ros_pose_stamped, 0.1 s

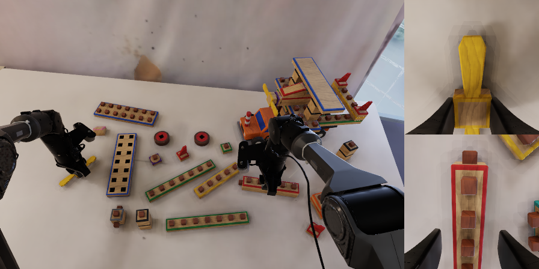R 387 -165 58, -1 0 -100, 100 -2 -1, 49. L 362 394 17, -1 1 -100, -51 -86 0, 31. Camera 2 -36 733, 60 8 -79, 13 -99 0
right_pose: {position: {x: 0.3868, y: -0.1652, z: 0.0583}, orientation: {x: -0.713, y: -0.701, z: 0.003, w: 0.001}}
right_gripper: {position: 0.0486}
left_pose: {position: {x: 0.3621, y: 0.3943, z: 0.0175}, orientation: {x: -0.965, y: 0.264, z: 0.004, w: 0.002}}
left_gripper: {position: 0.0306}

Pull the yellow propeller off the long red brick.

right_pose: {position: {x: 0.3852, y: -0.1658, z: 0.0578}, orientation: {x: -0.714, y: -0.700, z: 0.007, w: 0.003}}
right_gripper: {position: 0.0498}
left_pose: {position: {x: 0.3607, y: 0.3967, z: 0.0150}, orientation: {x: -0.965, y: 0.264, z: 0.009, w: 0.001}}
left_gripper: {position: 0.0000}
